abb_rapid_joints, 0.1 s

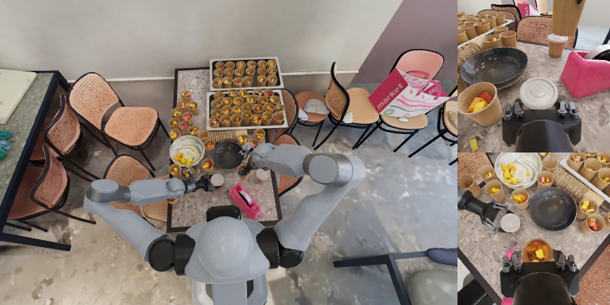R joints -89 -69 48 120 133 -26 -8, 410 -114 206, 22 22 -95, 70 -71 -1, 68. L joints 150 39 -74 -109 -70 -4 0, 420 28 39, 29 -73 -62, -93 -38 0, 65. Camera -85 -9 1356, 47 -3 -88, -7 -100 -1
T_ROB_R: MoveAbsJ [-89.4,-68.9,48.1,120.4,133.2,-25.6,-8.3], vmax, fine, tool0;
T_ROB_R: g_MoveTo 68.4;
T_ROB_L: MoveAbsJ [149.5,38.7,-73.8,-109.2,-70.1,-4.1,0.3], vmax, fine, tool0;
T_ROB_L: g_MoveTo 64.7;

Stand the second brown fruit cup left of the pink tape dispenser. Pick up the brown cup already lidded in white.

T_ROB_R: MoveAbsJ [-87.4,-69.9,48.2,122.1,133.5,-25.4,-8.8], vmax, fine, tool0;
T_ROB_R: g_MoveTo 62.0;
T_ROB_L: g_MoveTo 58.2;
